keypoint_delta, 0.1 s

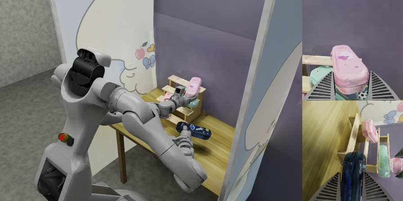R 205 1091 1262, 12 35 93, 4 -94 35, 47. L 258 961 1480, 56 21 80, 82 0 -57, 77. Base. Camera 1215, 0 56 83, 100 0 0

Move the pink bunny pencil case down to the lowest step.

R500500500500490504499510496 L499496501490505506508505494 B500500500
